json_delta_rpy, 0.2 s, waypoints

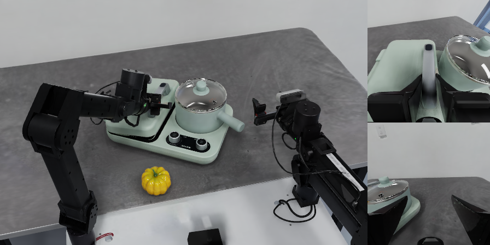R 246 -271 169, 98 16 -7, 15 -99 -7, 88. L 343 50 137, 65 -51 -56, -54 -83 14, 23. Camera -630 192 963, 71 -17 -68, -23 -97 0

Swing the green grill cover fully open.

{"right": {"position": {"x": 0.0, "y": -0.1, "z": 0.0}}, "left": {"position": {"x": 12.8, "y": 18.4, "z": 34.8}, "rotation": {"roll": -9.5, "pitch": 5.5, "yaw": 0.0}, "grip": 0.00}}
